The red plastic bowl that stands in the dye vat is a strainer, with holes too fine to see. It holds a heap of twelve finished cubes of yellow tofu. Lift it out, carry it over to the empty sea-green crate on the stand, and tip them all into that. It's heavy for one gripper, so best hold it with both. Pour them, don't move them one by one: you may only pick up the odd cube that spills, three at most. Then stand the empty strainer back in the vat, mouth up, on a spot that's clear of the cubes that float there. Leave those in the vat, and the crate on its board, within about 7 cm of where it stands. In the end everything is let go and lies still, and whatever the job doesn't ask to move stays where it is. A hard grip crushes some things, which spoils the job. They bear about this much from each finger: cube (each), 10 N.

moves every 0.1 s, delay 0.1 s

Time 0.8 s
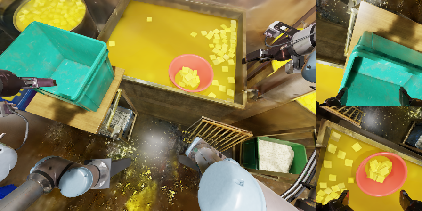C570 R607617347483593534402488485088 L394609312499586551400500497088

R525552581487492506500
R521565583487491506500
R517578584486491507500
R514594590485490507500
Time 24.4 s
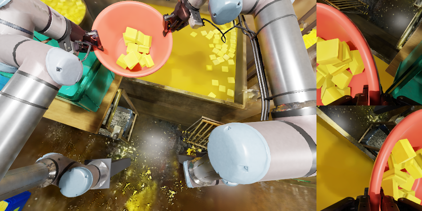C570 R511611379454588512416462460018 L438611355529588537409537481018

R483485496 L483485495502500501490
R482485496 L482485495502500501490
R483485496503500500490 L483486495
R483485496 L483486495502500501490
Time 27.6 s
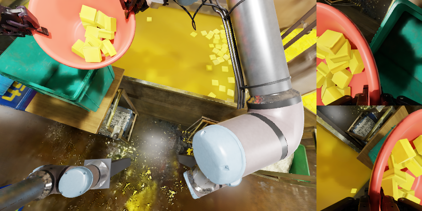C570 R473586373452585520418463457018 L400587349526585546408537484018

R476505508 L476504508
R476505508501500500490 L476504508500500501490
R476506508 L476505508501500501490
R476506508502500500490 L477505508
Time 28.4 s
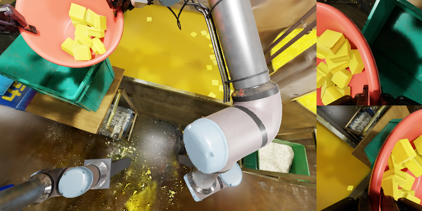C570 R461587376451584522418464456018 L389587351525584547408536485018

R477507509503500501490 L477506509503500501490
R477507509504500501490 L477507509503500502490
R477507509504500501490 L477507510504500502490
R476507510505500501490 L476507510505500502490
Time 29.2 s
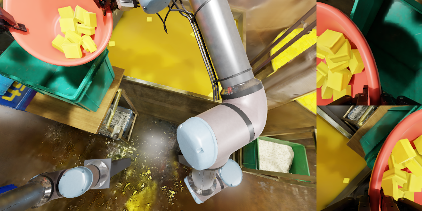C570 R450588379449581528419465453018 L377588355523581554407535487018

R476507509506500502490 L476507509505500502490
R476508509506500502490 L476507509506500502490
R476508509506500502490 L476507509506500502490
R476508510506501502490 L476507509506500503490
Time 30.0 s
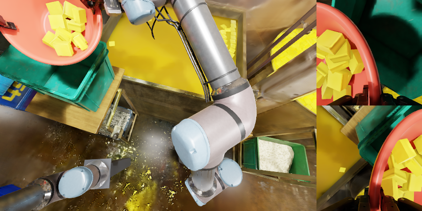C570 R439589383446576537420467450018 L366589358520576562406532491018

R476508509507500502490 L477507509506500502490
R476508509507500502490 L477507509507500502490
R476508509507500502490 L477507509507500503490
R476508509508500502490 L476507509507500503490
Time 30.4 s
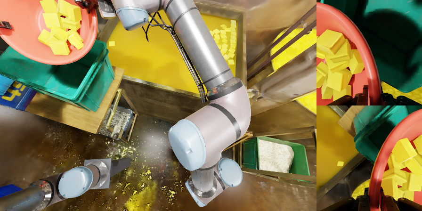C570 R433590385444572541421469447018 L360590360519572567405531493018

R476508509508500502490 L476507509508500503490
R475508509508500502490 L476507509508500503490
R475508509508500502490 L476507509508500503490
R476508509508500502490 L476507509507500503490
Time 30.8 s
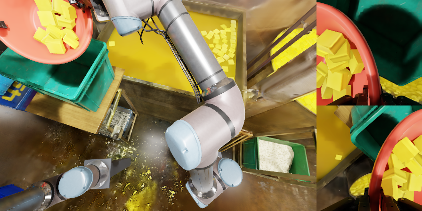C570 R427590386443568546421471445018 L354590362517568572404529495018

R482507508506500502490 L482506508505500502490
R483507507506500502490 L483505507505501502490
R483507507505500502490 L484506507505501502490
R483507507505500502490 L484506507506501502490
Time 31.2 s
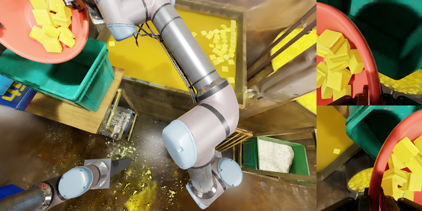C570 R422590388441564550422473444018 L349591363515564575404527497018

R483508507505500502490 L484506507506500502490
R484507507505501502490 L485506507506500502490
R485506507505501501490 L486506506505500501490
R486506506505501501490 L487506506504500501490
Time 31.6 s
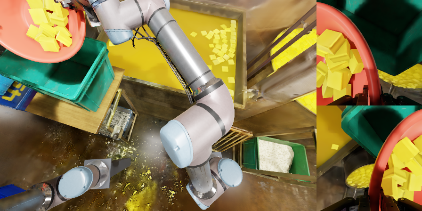C570 R419591389440561552423474442018 L346591364514561578403525498018

R488506506505500501490 L488506506504500501490
R489506506504500501490 L490505505503500501490
R490506505504500501490 L491505505503500501490
R491506505503500501490 L492505505
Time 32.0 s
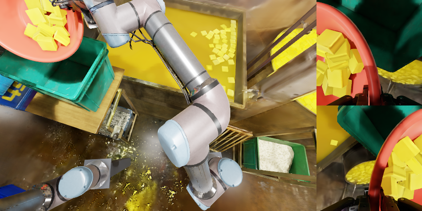C570 R416591390440557555423475442018 L343591365513557581403524499018

R491506504 L492505505503500501490
R492506504503500500490 L493505504
R493506504 L494505504
R493506504 L494505504502501501490
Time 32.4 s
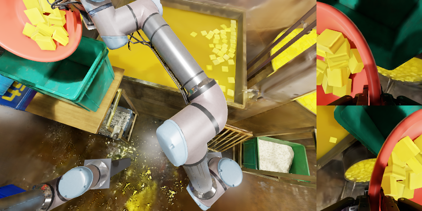C570 R414591390439555557423476441018 L341591366513555582403523499018

R494506504502500500490 L495505504
R495506503 L496505503
R496506503 L497505503
R496505503 L497505503501500500490
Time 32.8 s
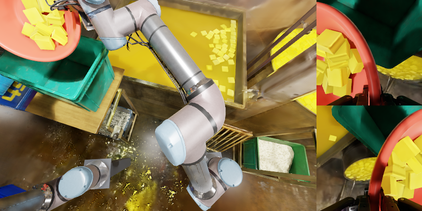C570 R412592391439554558423477441018 L339592366513554583403523500018

R496506503501500500490 L497505503
R496505503 L497505503
R496505503502500500490 L497505503502500500490
R496505503 L496505504
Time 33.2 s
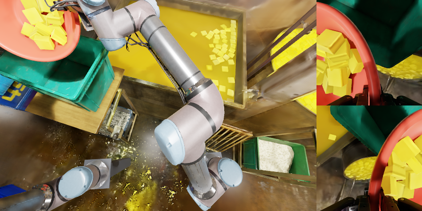C570 R411592391439554558423477440018 L338592366512553584403522500018

R496504503 L496504504
R496505503502500500490 L496504504
R496504503 L496504503501500500490
R496504503 L497504503
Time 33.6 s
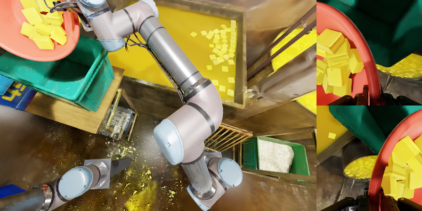C570 R410592391439553559423478440018 L337592367512552584403522500018

R497504502 L498503503
R498504502 L499504502
R499504502 L500504502
R500504501 L500504502
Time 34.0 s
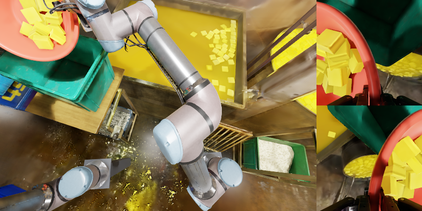C570 R410592392438552559423478440018 L337592367512552585402522500018

R500504501 L501504502
R500504501 L501503502
R500503501 L501502501
R500502501
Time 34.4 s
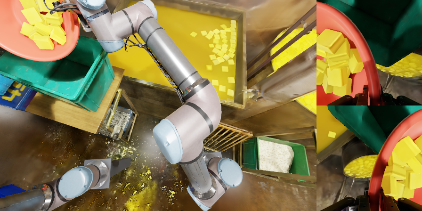C570 R410593392439552559423478440018 L337593367512552585402522501018

hold
hold
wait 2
R497501499505500502490 L498500500505500502490
R495501499510500504490 L496500500510500504490
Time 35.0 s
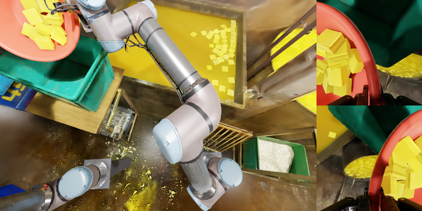C570 R410593392439552560423478440018 L337593367512552585403522501018

R494501499514500505490 L494501500514500505490
R493500497516500506490 L493501499517500506490
R493499497517500506490 L493501499517500506490
R493499496516500506490 L493501499517500506490
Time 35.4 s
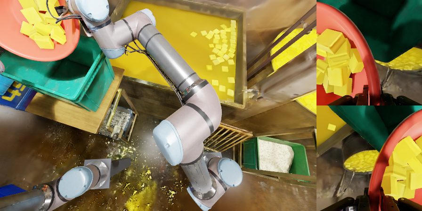C570 R409594393437544564424482438019 L336594368510544589402519502018

R494499496515500506490 L494501498516501505490
R495499496515500505490 L494501498515501505490
R496499494514500505490 L496501496514500505490
R496499494514500505490 L497500495514500505490
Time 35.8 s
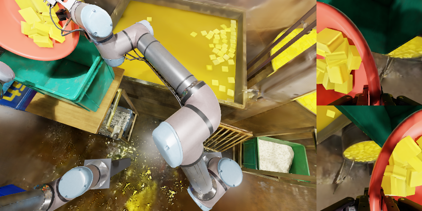C570 R407594392435532569425486436019 L334594367509532594401514505018

R498498491514500505490 L498499492513500505490
R499496489513500505490 L500498490513500505490
R502494485514500505490 L502496486514500505490
R504493482515500505490 L504494483515500505490
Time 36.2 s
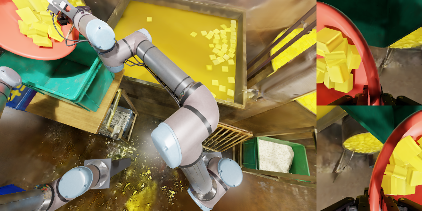C570 R407594391434521572425491435019 L334593366508521597401509506018

R505491479516500505490 L506493480516500505490
R505491481513500504490 L506493482513500504490
R506490480512500504490 L506492481513500504490
R506489480512500504490 L506491481512500504490
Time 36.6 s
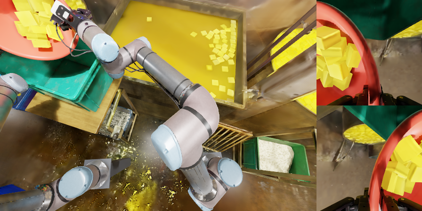C570 R408593387434510574425496434019 L335592362507510599400504507018

R507488478512500504490 L507490480512500504490
R507487477513500505490 L507489479513500505490
R507487478512500504490 L507489479512500505490
R507486478512500504490 L507489479512500504490
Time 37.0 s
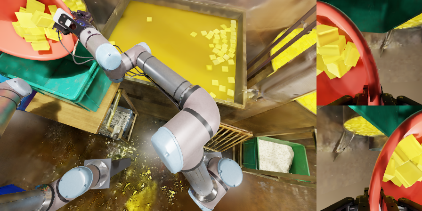C570 R409590382434500575425500434019 L336590357507500600400500507018

R507486478511500504490 L507489479511500504490
R507485478511500504490 L507488479511501504490
R507485478511500504490 L507487479511501504490
R507484478511500504490 L507487479510500504490
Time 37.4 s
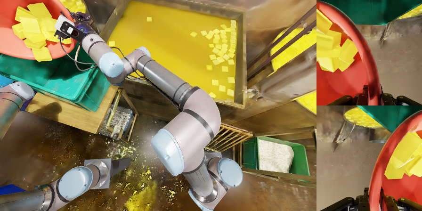C570 R411588377434491574425504434019 L338587352507490599400496507018

R507484478510500504490 L507487480510500504490
R507484478510500504490 L507487480510500503490
R507483477510500504490 L507487479510500503490
R507483477510500504490 L507486479510500503490
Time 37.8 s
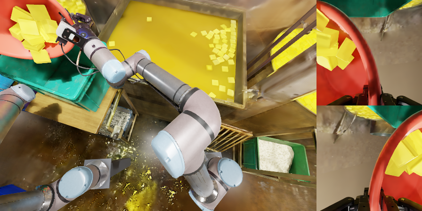C570 R412585373434482573425507434019 L340584347508482598400492507018

R507483477510500503490 L507487479510500503490
R507483477510500503490 L507487479510500504490
R507483477510500503490 L507487479510500504490
R506486481508499503490 L506489482508500503490
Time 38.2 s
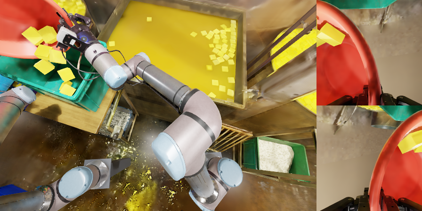C570 R414582368435476572425510435019 L341581343508475597401490506018

R504490486506499502490 L504493487506500502490
R502493491504499501490 L502496492503500501490
R501496494 L501498496
R500497496 L500499498
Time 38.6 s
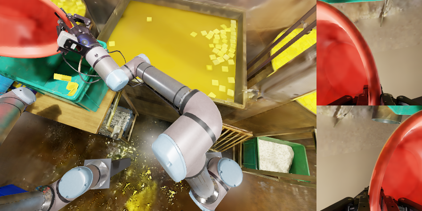C570 R415579364435469570425513436019 L342578339509469595401487505018

R500498497
R500498498
R500498498
hold
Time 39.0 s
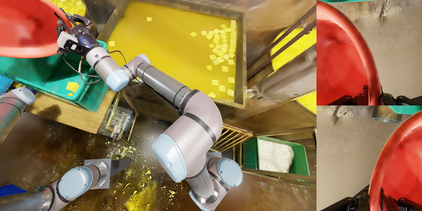C570 R415578364435469569425514436019 L343578339509469595401487505018

hold
hold
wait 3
R505502502492501498490 L506502501493500498490
R511504503484501495490 L512503502485500495490
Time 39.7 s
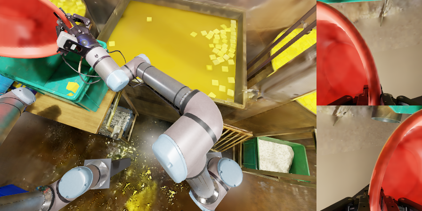C570 R415578363435469569425514435019 L342578339509469595401487505018

R517505504477501493490 L517504503478500492490
R521506504473500491490 L521505504473500491490
R523507504471500490490 L523506504471500490490
R524508504470500490490 L525507503470500490490
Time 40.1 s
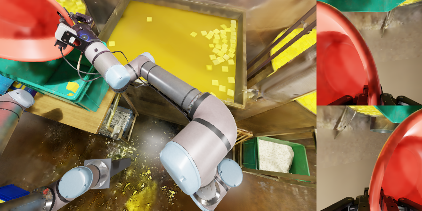C570 R419578364434484573425507434019 L346578340507484598400494506018

R524508504470500490490 L525507503471500490490
R525508503471500490490 L525507502471500490490
R525507503472500490490 L526507502472501491490
R525506503473500490490 L526505502473501491490
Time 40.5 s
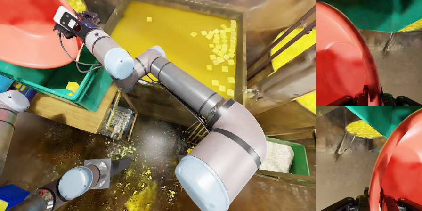C570 R424580365434508574425496434019 L351580341507508599400504507018

R525506503473500491490 L526505502474501491490
R525506503474500491490 L526504502475500492490
R525505503475500492490 L526503502476500492490
R525505503477500492490 L526503502477500492490
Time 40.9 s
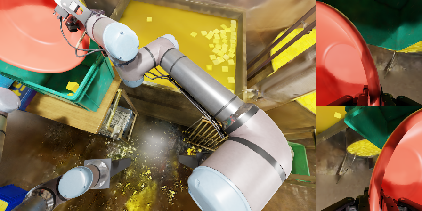C570 R430582366435530570425488436019 L357582341509530595401513505017

R525505502478500493490 L525503502478500493490
R525504502479500493490 L525503502480500493490
R525504503480500494490 L525503503481500493490
R524504503481500494490 L525502503482500494490
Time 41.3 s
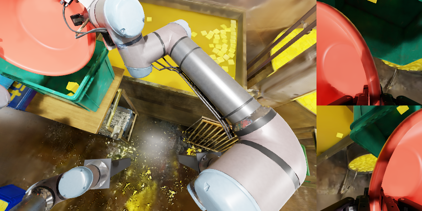C570 R436583367438547563423481439019 L363583342511547588402520502017

R524503503483500495490 L525502503484500494490
R524503503485500495490 L525502503485500495490
R525503503487500496490 L525502503487500496490
R524503503488500496490 L525502504488500496490
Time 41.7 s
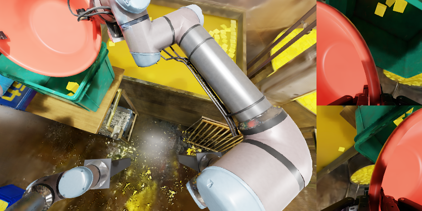C570 R442584367440558555422475442019 L369584343514558580403525499017

R525503504491500497490 L525502504491500497490
R524503504494500498490 L525502505494500498490
R524503504496499499490 L525502505496500499490
R524502504 L524502505
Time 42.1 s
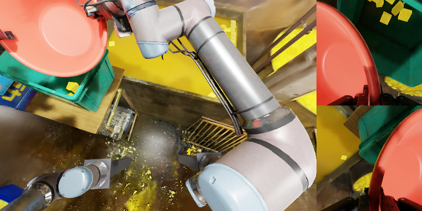C570 R448585368442564550421473444019 L375585344515564575404527497017

R524503504 L525502504
R524503504 L524502504
R524504504 L525503504
R524504504 L524503505
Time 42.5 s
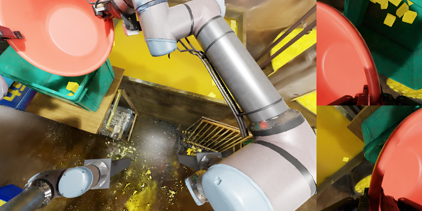C570 R454586369442565549422472444019 L381586344516565574404527496017

R524503504499500499490 L524503505499500499490
R524503504 L524503505
R524503504 L524503505
R524504504 L524503504
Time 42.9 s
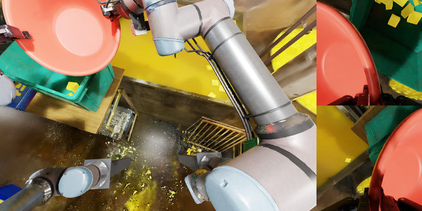C570 R460586370442566549422472445019 L387587345516566574404527496017

R524504504498500500490 L524503504499500499490
R524504504 L525502504
R524504504 L525502505
R524504504 L524502505499500499490
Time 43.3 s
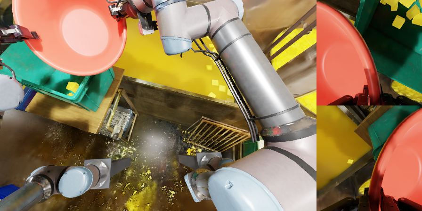C570 R465587371443566548421472445019 L392587346516566573404528496017

R524504504498500499490 L524503505498500499490
R524504504 L524503504
R524504504 L524503504
R524504504498500499490 L525502504498500499490
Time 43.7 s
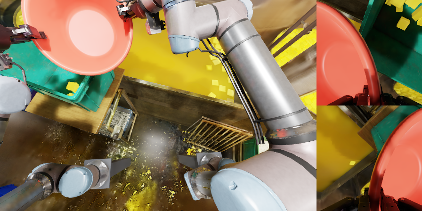C570 R471588372443567547421471446019 L398588347517567572404529496017

R524504504 L525503504
R525504505497500499490 L525503504497500499490
R525504505 L525503505
R524504505 L524502505
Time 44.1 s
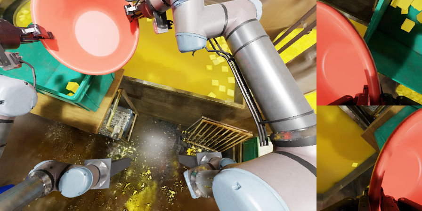C570 R477589373444568546421471446019 L404589348517568571404529495017

R524504504497500499490 L524502505497500499490
R524504504497500499490 L524502505
R524504504497499499490 L524503505497500499490
R525504505497499499490 L525503505497500499490
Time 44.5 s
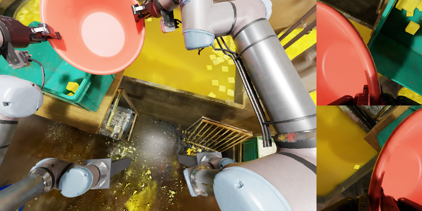C570 R483590374444570544421470447019 L410590349518570569405530495017

R525504505497499499490 L525503505497500499490
R525504504497500499490 L524503505497500499490
R525504504497500499490 L524503505497499499490
R524503504497500499490 L524502505
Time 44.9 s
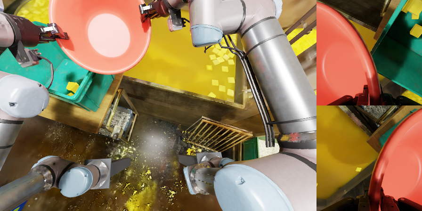C570 R489591375444572542421470447019 L416591350519572567405530494017

R524504505497500499490 L524503506497499499490
R524505505497500499490 L524504506497500499490
R524505505497500499490 L524504506497500499490
R524505505496500499490 L524504506497500499490
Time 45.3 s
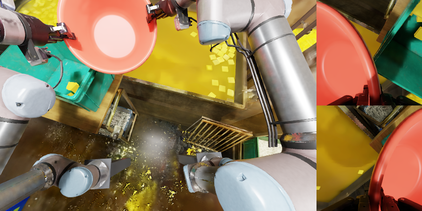C570 R494592376445573540420469448019 L422592351519573566405531493017

R524505505496500499490 L523505506496500499490
R523507506496500499490 L523506506496500498490
R522508506496500499490 L522507507496500498490
R522509507496500499490 L522509507496500498490
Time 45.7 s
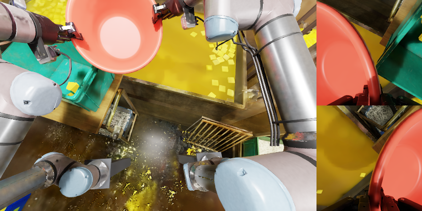C570 R500593377446575538420468449019 L427594352520575563405531492017

R521510507496500499490 L521510507496500498490
R521512508496500498490 L521511508496500499490
R520514508496500498490 L520512508496500499490
R519515509496500498490 L519514508496500499490
